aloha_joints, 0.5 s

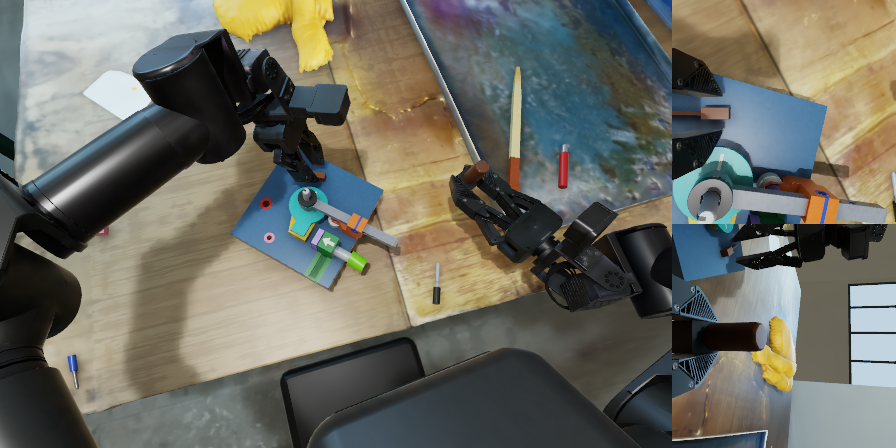R joints 49 -122 22 -130 -40 -62 -58, 376 -234 147, 90 40 -18, 40 -91 2, 26. L joints -94 25 -96 -81 24 23 -73, 487 1 83, -17 -29 -94, -87 50 0, 31. Camera 170 38 709, 31 -8 -95, -25 -97 0
[-1.633, 0.429, -1.678, -1.417, 0.428, 0.393, -1.275, 0.30, 0.862, -2.132, 0.386, -2.270, -0.700, -1.079, -1.018, 0.25]

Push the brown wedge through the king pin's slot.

[-1.625, 0.425, -1.681, -1.418, 0.425, 0.395, -1.265, 0.29, 0.862, -2.132, 0.386, -2.270, -0.700, -1.079, -1.018, 0.00]
